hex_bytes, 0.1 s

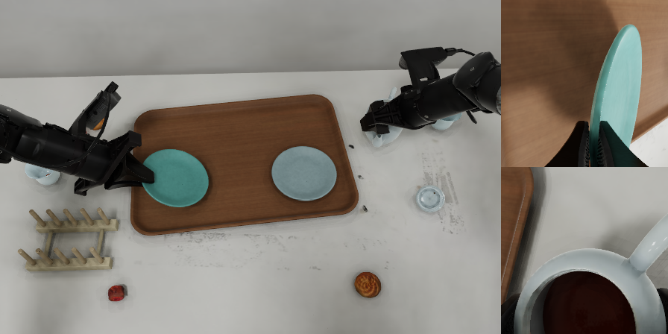R 232 624 517, -35 85 40, 91 21 36, 73. L -181 606 389, 69 71 13, 71 -70 10, 4. Camera 672, -1 83 56, 100 2 0

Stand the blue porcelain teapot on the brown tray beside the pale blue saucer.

8107EC7DE8077FB8025538017E68257F58027FFFFF
